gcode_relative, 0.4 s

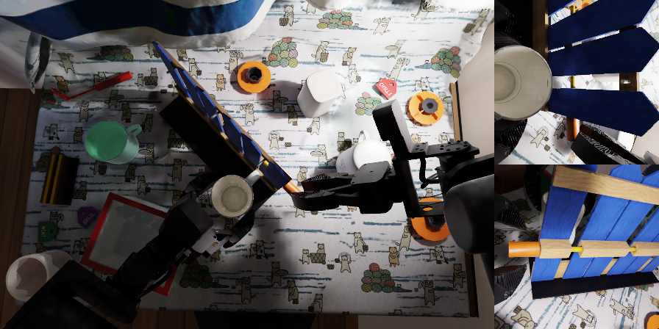R 191 -74 121, -6 76 -64, 52 -53 -67, 42. L 184 57 109, 52 -53 -67, -71 -70 0, 80. Camera 157 24 691, 15 2 -99, 2 -100 -1

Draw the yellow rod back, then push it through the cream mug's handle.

T1 G91 G1 X-0.2 Y7.5 Z-6.3 A0.0 B0.0 C0.0 S40.3
T2 G91 G1 X0.0 Y0.0 Z0.0 A0.0 B0.0 C0.0 S39.6
